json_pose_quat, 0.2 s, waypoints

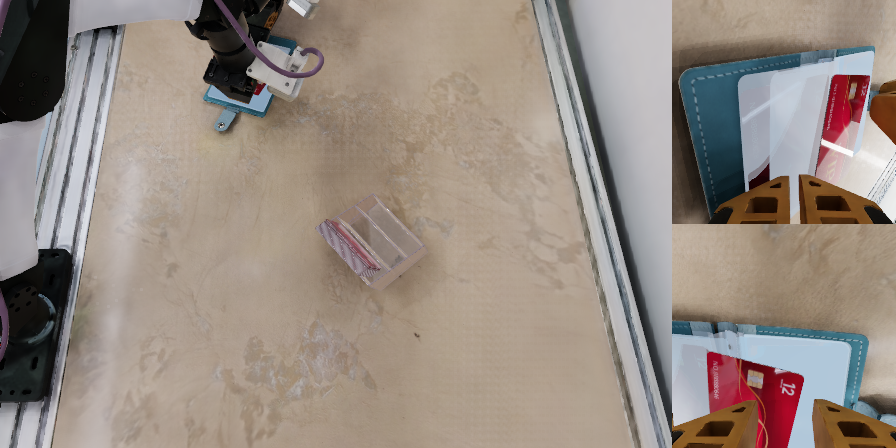R 268 65 35, 7 23 -97, -35 -91 -24, 25. L 272 160 31, -20 -65 -74, -23 -70 68, 0. Camera 382 -537 753, 2 44 -90, 100 -3 1
{"right": {"position": [0.268, 0.065, 0.035], "rotation": [0.119, -0.976, 0.182, -0.016], "gripper": 0.025}, "left": {"position": [0.272, 0.160, 0.031], "rotation": [0.359, 0.921, -0.144, -0.050], "gripper": 0.000}}

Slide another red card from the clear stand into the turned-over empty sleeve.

{"left": {"position": [0.272, 0.163, 0.018], "rotation": [0.353, 0.924, -0.140, -0.053]}}
